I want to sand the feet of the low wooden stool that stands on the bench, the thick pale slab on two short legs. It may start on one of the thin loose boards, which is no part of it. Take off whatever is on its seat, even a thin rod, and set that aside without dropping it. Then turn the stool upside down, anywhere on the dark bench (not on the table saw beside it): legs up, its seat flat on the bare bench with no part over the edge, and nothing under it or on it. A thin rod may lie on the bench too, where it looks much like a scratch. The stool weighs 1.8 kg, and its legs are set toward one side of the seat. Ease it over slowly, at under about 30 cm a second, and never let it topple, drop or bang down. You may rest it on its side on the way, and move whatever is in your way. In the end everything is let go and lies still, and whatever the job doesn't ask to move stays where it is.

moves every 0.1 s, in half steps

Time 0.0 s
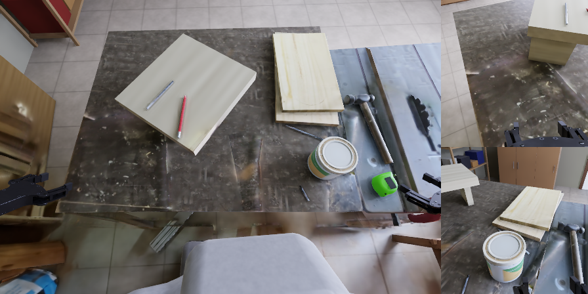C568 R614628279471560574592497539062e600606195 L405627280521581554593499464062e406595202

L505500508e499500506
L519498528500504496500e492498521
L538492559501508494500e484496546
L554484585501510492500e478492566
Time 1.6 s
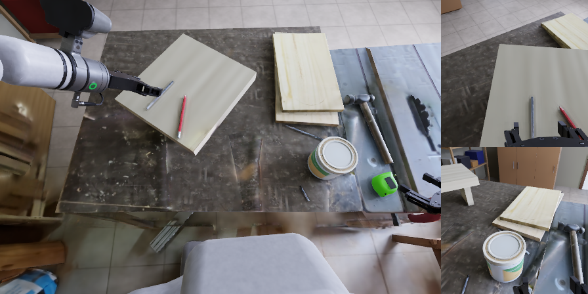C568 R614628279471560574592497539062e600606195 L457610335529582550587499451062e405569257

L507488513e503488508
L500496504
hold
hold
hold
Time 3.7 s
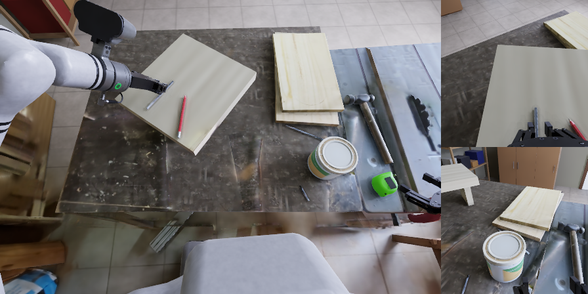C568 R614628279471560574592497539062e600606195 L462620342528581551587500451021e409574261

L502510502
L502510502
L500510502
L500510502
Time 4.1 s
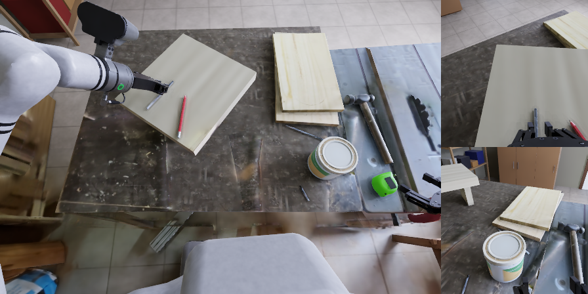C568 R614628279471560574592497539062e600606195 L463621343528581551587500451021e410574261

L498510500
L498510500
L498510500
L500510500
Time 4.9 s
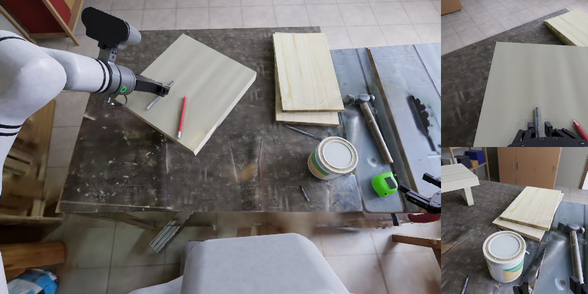C568 R614628279471560574592497539062e600606195 L463623343528581551587500451021e410576260

L498504500
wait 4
L500502498
L500506498
L502508502
L504508504
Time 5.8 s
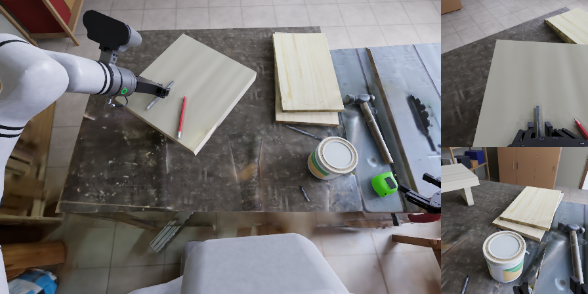C568 R614628279471560574592497539062e600606195 L462625343528581551588500452021e410576260

L504506504
L502506502
L502506500498502502480
L502506498498500502480
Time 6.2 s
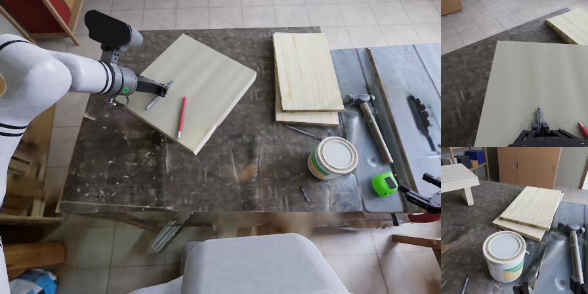C568 R614628279471560574592497539062e600606195 L462625344528581551588501452007e410577261

L504502496498500500491
L504500496
L504500496
hold
hold
hold
hold
L500500500
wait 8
L498478500
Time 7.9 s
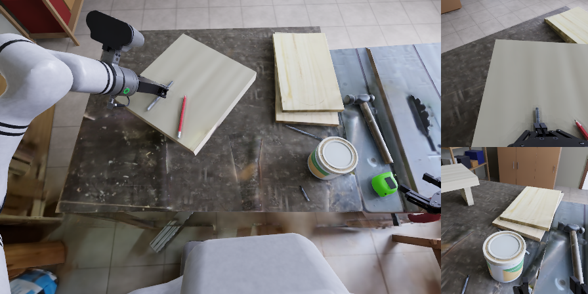C568 R614628279471560574592497539062e600606195 L463625343528582551587500451004e411577261

L498456498
L481436488504502498497
L463436473506504497497
L442444459504502500497
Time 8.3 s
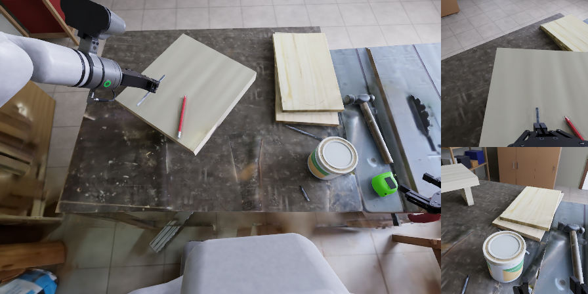C568 R614628279471560574592497539062e600606195 L459614339531581551586499449004e406571258

L435450454504502502497
L433450454504504502497
L435452452504504500497
L435452452
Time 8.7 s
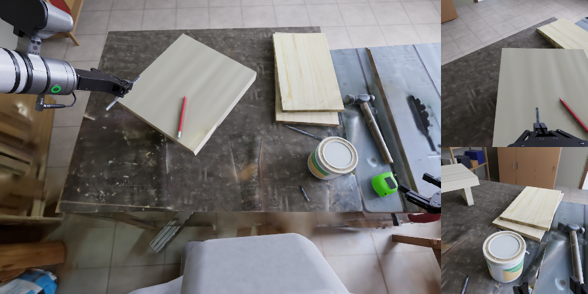C568 R614628279471560574592497539062e600606195 L447603329533579552584500446004e398567248

L435454450502502500497
L435452452504504500497
L433454452
L459476472
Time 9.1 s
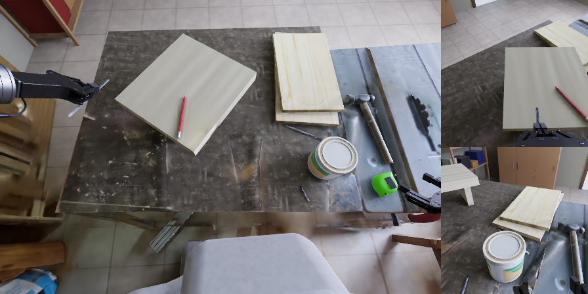C568 R614628279471560574592497539062e600606195 L436594320535578552583500444004e393563238

L483494492
hold
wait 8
L492518505e500512496
L473568509498498498497e500544480
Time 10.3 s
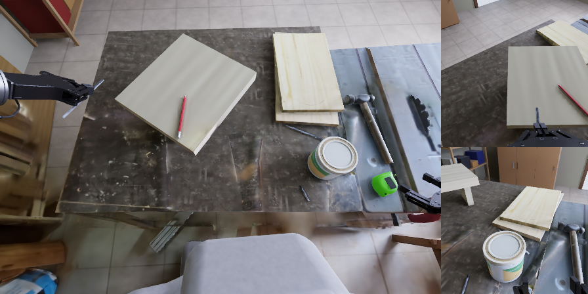C568 R614628279471560574592497539062e600606195 L433596320534578553583501444004e393565235

L450640505495492494497e506582455
L430700486493486493497e515612426
L428734457491484495497e531624405
L437740426492482497497e548616393
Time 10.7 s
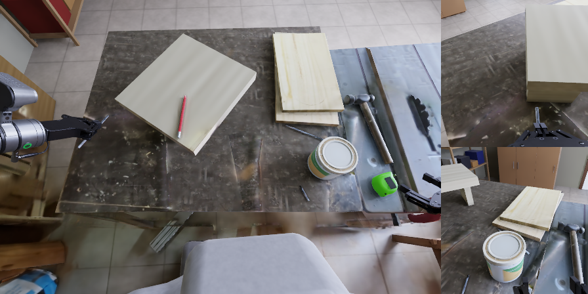C568 R614628279471560574592497539062e600606195 L421629318531578553586501449004e395582224

L457718408492484501497e560598394
L475674410492486501497e560572412
L494606438496490500497e543542444
L502544474e520518476
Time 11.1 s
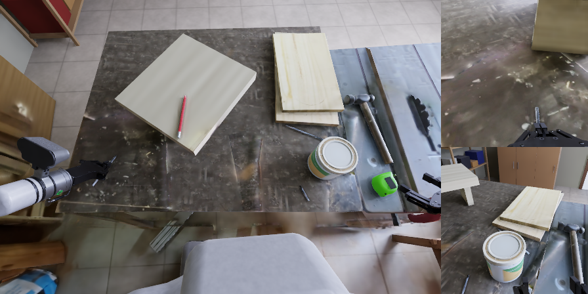C568 R614628279471560574592497539062e600606195 L414664302525581552590501457004e406597206

L504510496
hold
hold
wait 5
L502508500500502498497
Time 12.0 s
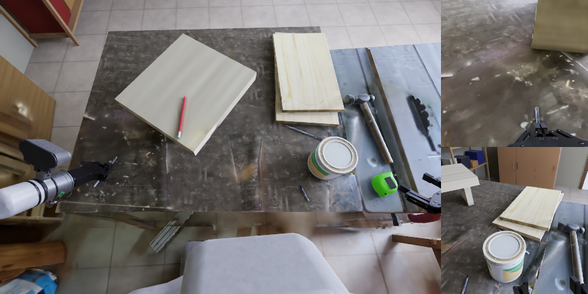C568 R614628279471560574592497539062e600606195 L414665301525581553590500457004e407598206

L504516500
L504518500
L504518502
L500514502
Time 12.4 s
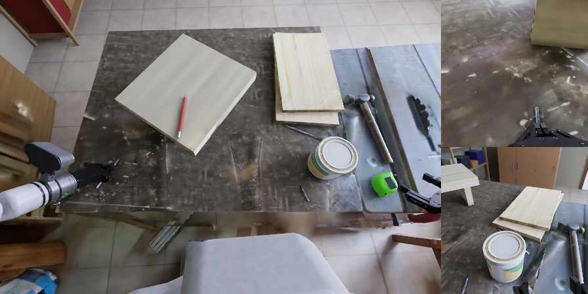C568 R614628279471560574592497539062e600606195 L415669301526581553590500456004e407599206

L502510502
L500504502500500500514
L502498500498500500513
L500492500498500500525
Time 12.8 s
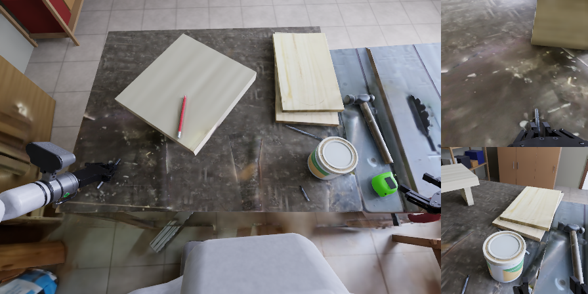C568 R614628279471560574592497539062e600606195 L415669302526581553590499457017e407599206

L498490498498502502517
L498466498500502502517
L498442500500502500508
L518424502496502502529
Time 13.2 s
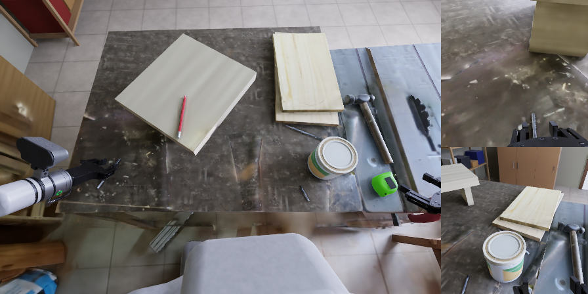C568 R614628279471560574592497539062e600606195 L416661301526582551590498457041e405595207

L538418500488504505526
L563416506487508507516
L567420508485508509500
L575422505483510510500
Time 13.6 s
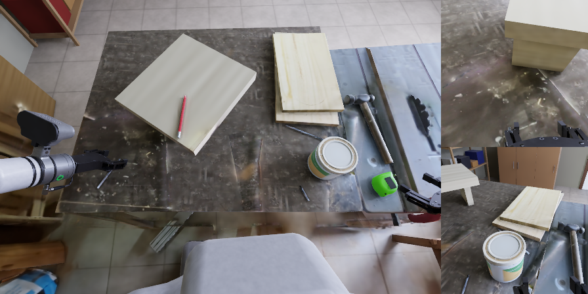C568 R614628279471560574592497539062e600606195 L428646301525588541590494457061e399587218

L575422507483510510500
L575420509485512507500
L575420509485512507500
L575420509483508508500
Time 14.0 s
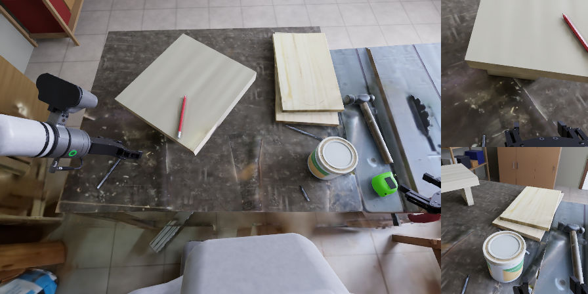C568 R614628279471560574592497539062e600606195 L444631302524593527588491454061e398576240

L575420509485508507500
L575418511485508507500
L577418509483508508500
L549446509492506505500
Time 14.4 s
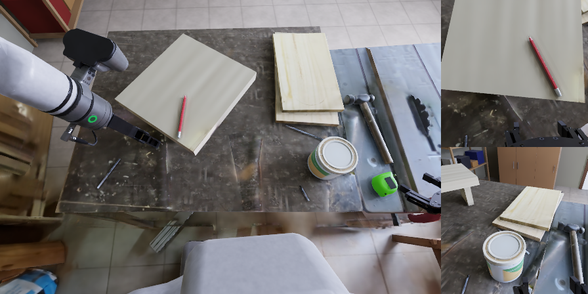C568 R614628279471560574592497539062e600606195 L458617303521597514587489452061e406564261

L519478506
L496500498
hold
hold
L503498508500496500500e505500506
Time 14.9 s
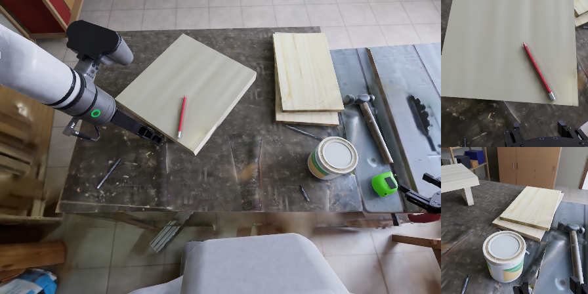C568 R614628279471560574592497539062e600606195 L459615303520597514587489452061e409562264

L517496527498488500500e524498522
L537494551498480500500e548494544
L554490563496474502500e572488558
L562488564497470506500e590480562
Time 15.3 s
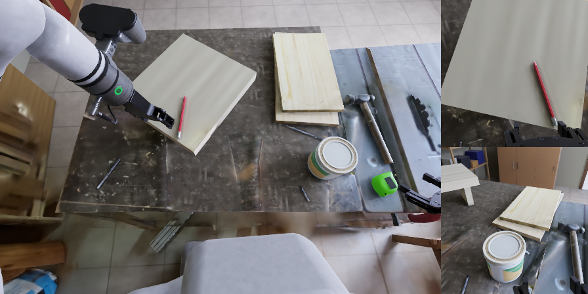C568 R614628279471560574592497539062e600606195 L464615312517598515593489465061e417560270

L564490558497470510500e598476555
L559490547499472512500e594476543
L545492534499478512500e579480531
L530494517501488508500e552486517
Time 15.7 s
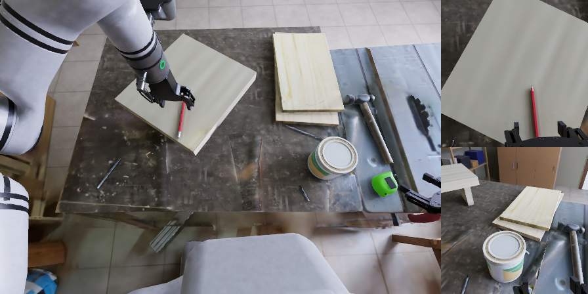C568 R614628279471560574592497539062e600606195 L475613322505599516599498487061e435556279

L514496505e521494506
L504500500
hold
hold
hold
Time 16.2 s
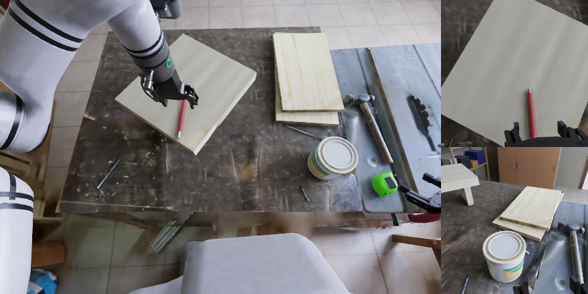C568 R614628279471560574592497539062e600606195 L476613323504599516599498488061e437555280

L500510500500500500464
L500518500500500500464
L498522498500500500475
L498520498500500500494
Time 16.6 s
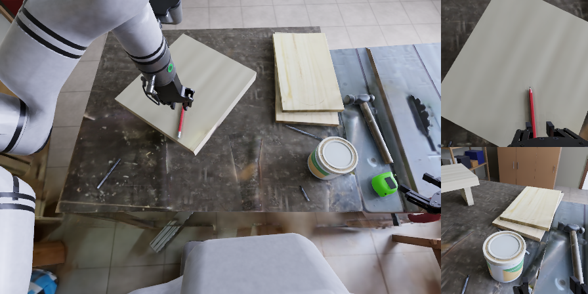C568 R614628279471560574592497539062e600606195 L476616323503599517599499488026e436557280

L500518498e488498497
L500510498e490492497
L498504500
L498510500
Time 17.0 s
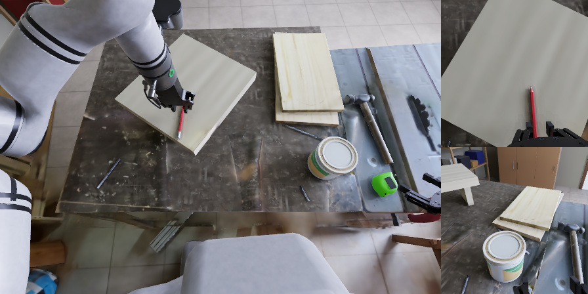C568 R614628279471560574592497539062e600606195 L476618322503599517599499488026e435557279

L500514500
L500512500
L500510500
L500510498
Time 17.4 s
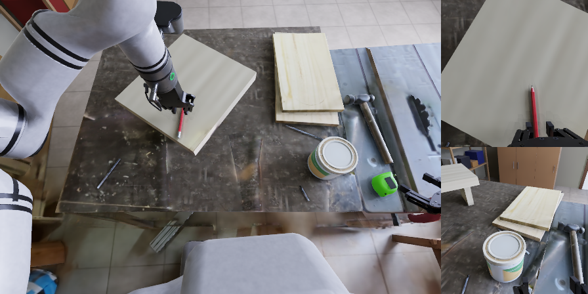C568 R614628279471560574592497539062e600606195 L476620322503599517599499488026e434558279

L500508498
L500506500
L500508502e494494499
L500510500e494494499
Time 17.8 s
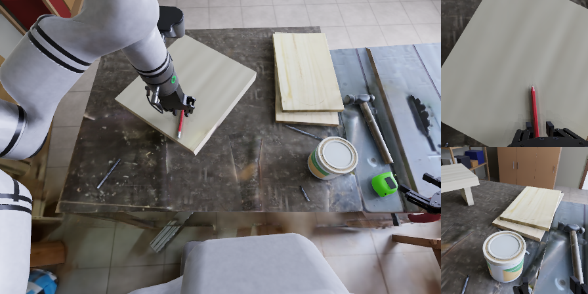C568 R614628279471560574592497539062e600606195 L476622322503599516599499488026e434558279

L498504502
L500506500
L500508500
L500508500
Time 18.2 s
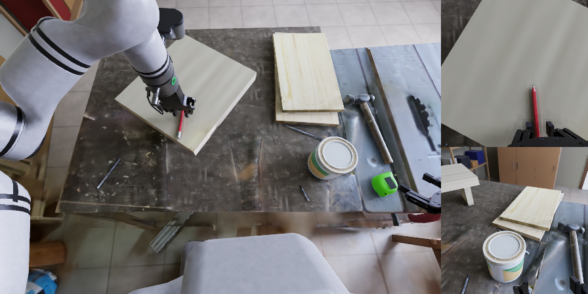C568 R614628279471560574592497539062e600606195 L476623322503599517599499488026e433558279

L500508500
L500508500
L500508500
L500506500
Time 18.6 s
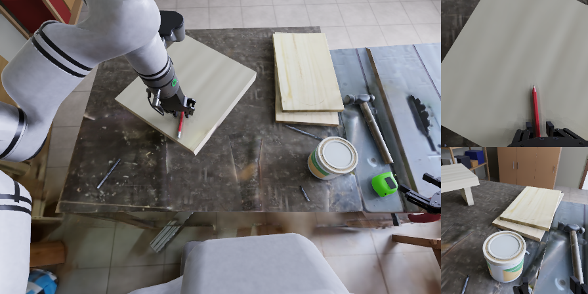C568 R614628279471560574592497539062e600606195 L476624322503599517599499488026e433559279

hold
hold
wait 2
L500506500498500498500
L500508500
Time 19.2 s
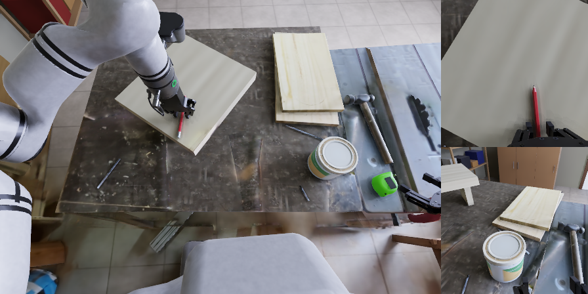C568 R614628279471560574592497539062e600606195 L476625322504599516599498488026e433560279

L498508500
L500508500
L500506500
L500504500500500500475
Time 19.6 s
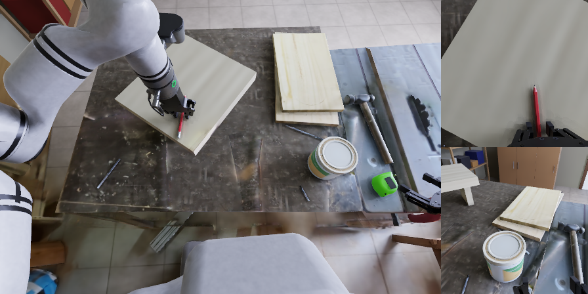C568 R614628279471560574592497539062e600606195 L476625322504599516599498488020e433560279

L500502500500500500475
L500498498500500500486
L500498500500500500495
L500498500500500500495
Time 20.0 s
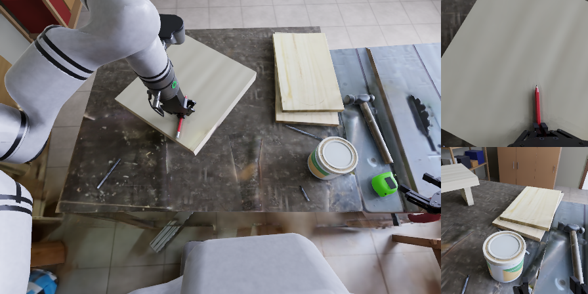C568 R614628279471560574592497539062e600606195 L476626322504599516599498488006e433560278

L500498500500500500495
hold
L500502500
L500504500
L500508502
L500500500
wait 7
L498476500
L496452500
L468436503504498500495
L440436502506496501495
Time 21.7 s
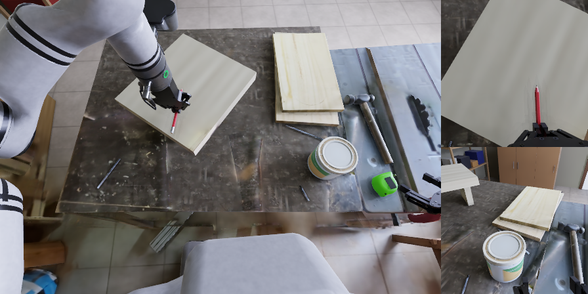C568 R614628279471560574592497539062e600606195 L472617322504599517599498488006e431555278

L420442500508494503495
L415444498508494503495
L411446498506494503495
L411446498506494501495
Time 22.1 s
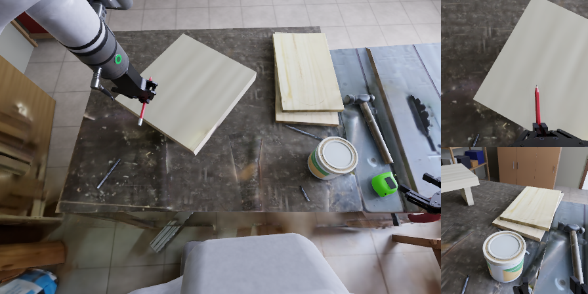C568 R614628279471560574592497539062e600606195 L456605321502598522600500490006e421549272

L411446498506492501495e444454455
L409444496508492501495e447450451
L410440500510492501495
L409444498508492503495
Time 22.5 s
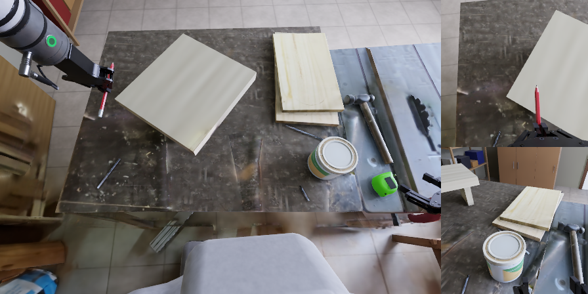C568 R614628279471560574592497539062e600606195 L439594321500596527600502494006e412541264

L446468499504494502495
L482488500
hold
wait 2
L494510505e498506500
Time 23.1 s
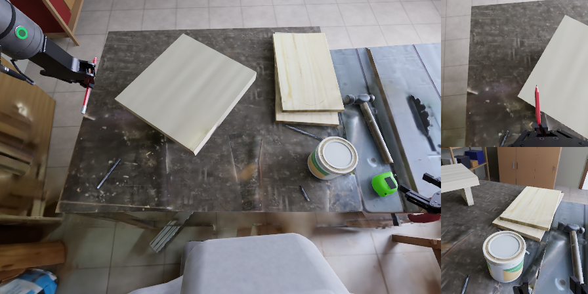C568 R614628279471560574592497539062e600606195 L435592321499596528600502496006e409541262

L483538514498500496495e492526501
L466578525495498492495e484552500
L446618527493496491495e477574492
L423652519491494491495e472594481
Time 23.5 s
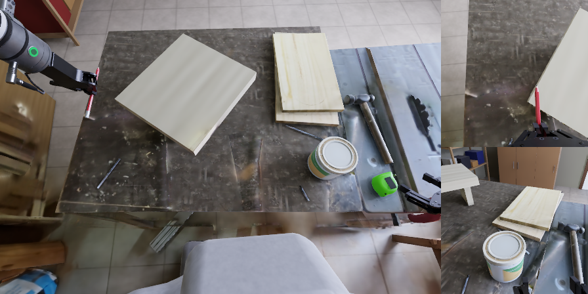C568 R614628279471560574592497539062e600606195 L426608326503596526600498495006e406551260

L403676499491490493495e471606467
L389692474491488495495e471610450
L385696447490488497495e476606440
L388686424488488501495e484596435
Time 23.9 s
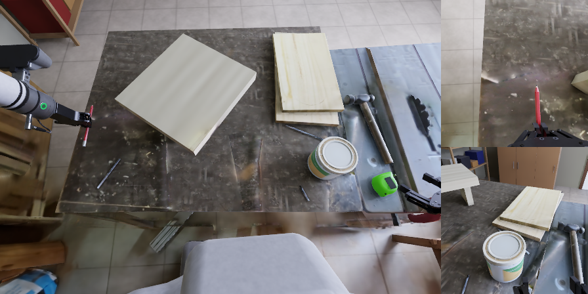C568 R614628279471560574592497539062e600606195 L407640323504597523600496500006e401569253

L405662412488490503495e490580437
L430624418492492503495e495560446
L459576444494494501495e499538464
L484532475e501516486
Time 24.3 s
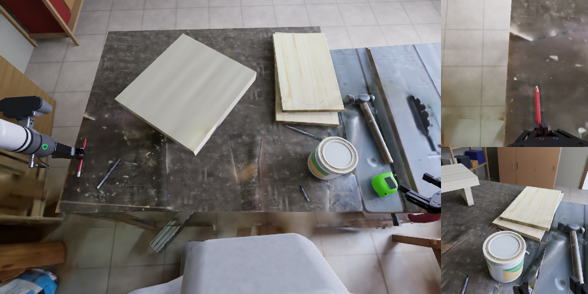C568 R614628279471560574592497539062e600606195 L391665308501599516600498506006e400581242

L500508498
L502500504
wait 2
L502508504502502500495
L502516504
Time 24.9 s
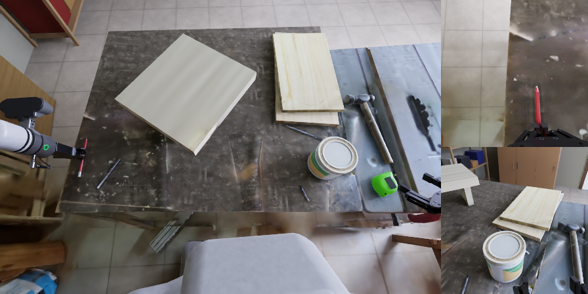C568 R614628279471560574592497539062e600606195 L391666308501599517600498505006e400582242

L500522500
L498522496
L500518496
L500514498
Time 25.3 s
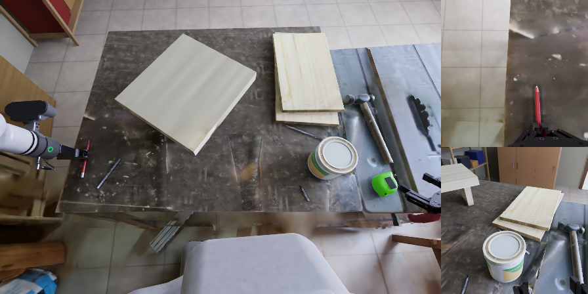C568 R614628279471560574592497539062e600606195 L391669309501598517600498505006e401583242

L500506498500500502514
L500500496500500502510
L500494498500502500523
L498488496498500500516
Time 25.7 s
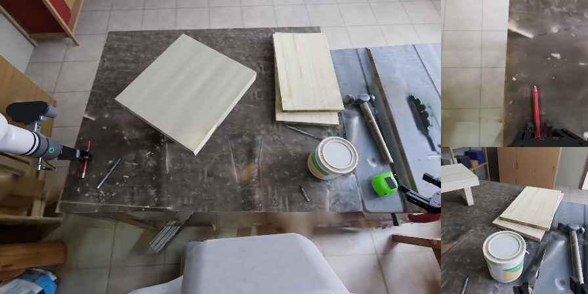C568 R614628279471560574592497539062e600606195 L391669308501599517600498505025e401583242

L496468498500500500516
L498448502500500500508
L496426500500500502529
L498412500500502502526
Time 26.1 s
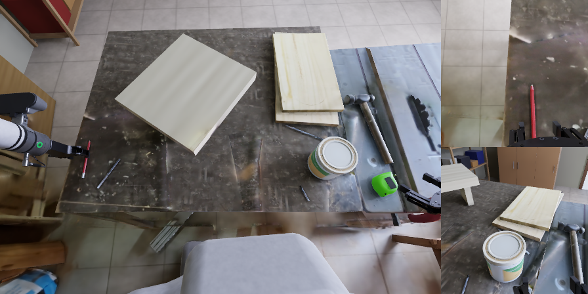C568 R614628279471560574592497539062e600606195 L392658308501599517600498506053e399579242

L496442504502502502516
L496480502
hold
hold
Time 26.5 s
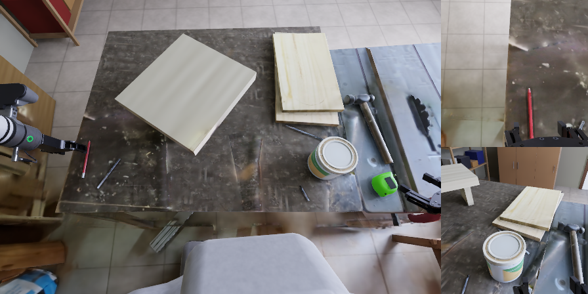C568 R614628279471560574592497539062e600606195 L392653309501598518600498505061e398576242

L498500496
L498500496
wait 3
R496500502500498500500e500500500
R483498508504494502500e500500500
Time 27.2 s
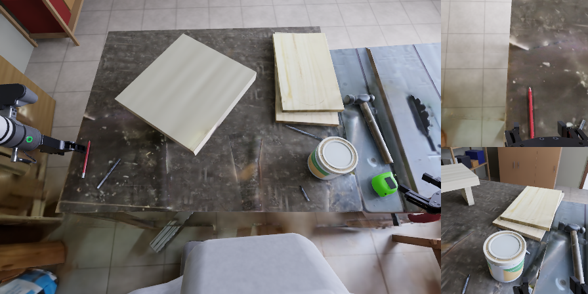C568 R614628279470560574592497540062e600606195 L391653308501598517600499505061e397576241

R463494517508486503500e498500498
R446492523513480505500e498500498
R432490526515476509500e498500496
R420486530519474512500e498500496
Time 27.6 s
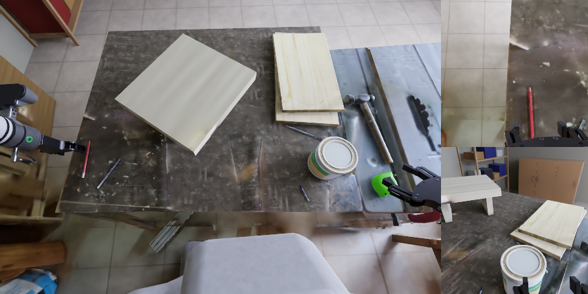C568 R601626284456551574584496554062e600606194 L391653308501598517600499505061e397576241

R410480530521472514500e496500496
R404474529524474518500e495500494
R402468525526476524500e495500494
R404464523527480528500e493500495
